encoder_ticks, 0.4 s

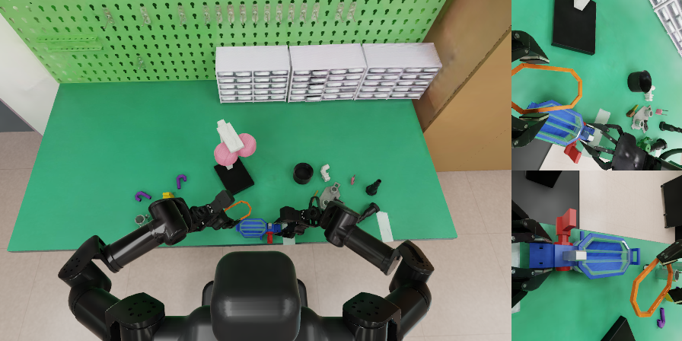R joints -35 -48 70 -94 -20 14 43, 380 -91 23, -1 67 -74, 100 2 0, 32. L joints -36 54 -59 -121 57 52 1, 412 84 118, 36 -54 -76, -85 -53 -2, 67. Camera 28 -7 1248, 45 0 -89, 0 -100 0
1654,1502,2847,980,1823,2204,2539,32,1639,2665,1382,673,2694,2641,2054,67

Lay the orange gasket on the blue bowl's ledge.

1654,1502,2847,980,1823,2204,2539,19,1546,2635,1274,696,2536,2601,1823,55
